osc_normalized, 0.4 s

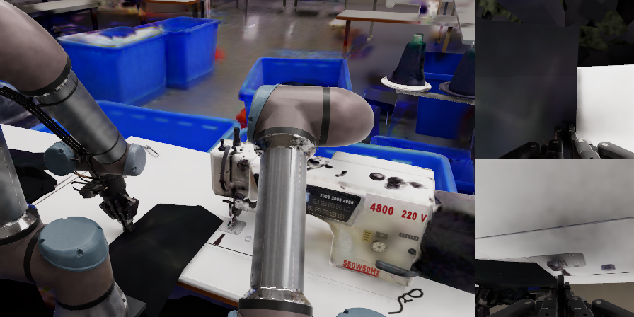R 445 138 47, -86 24 -45, -27 -96 0, 9. L 278 397 22, -1 -29 -96, 0 96 -29, 9. Camera -413 -256 713, 81 37 -47, 41 -91 0

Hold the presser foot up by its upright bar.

[0.000, 0.000, -0.003, 0.000, 0.000, 0.000, 0.99, 0.001, -0.094, 0.000, 0.000, 0.000, 0.000, 1.00]
